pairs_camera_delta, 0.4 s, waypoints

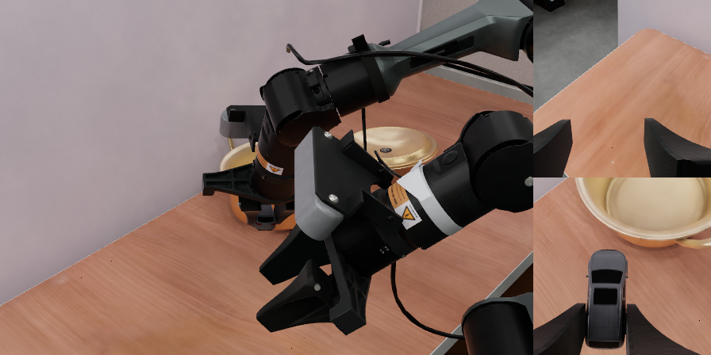R -3 44 919, -15 53 83, 98 -1 19, 29. L 7 98 628, -77 53 35, 3 -53 85, 55. Camera 615, -2 -85 -53

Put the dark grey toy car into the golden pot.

R: position x=+13 y=-69 z=+73 rotation rx=-1.6 ry=-22.8 rz=-20.8 grip=-29 | L: position x=+0 y=+0 z=+0 grip=+1
